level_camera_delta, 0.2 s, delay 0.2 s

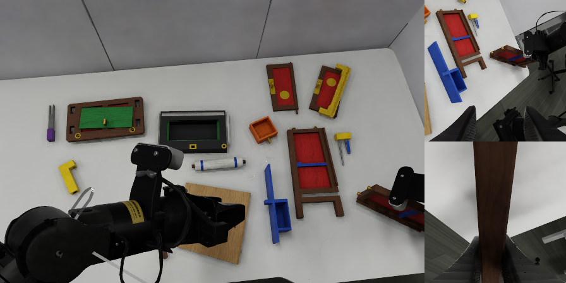R 456 654 101, 33 93 -16, 46 -1 89, 16. L 18 437 77, 77 60 24, 64 -69 -34, 39. Camera 760, 0 93 37, 100 -1 0

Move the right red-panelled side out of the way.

R501505497499502499484 L500500500500500500501
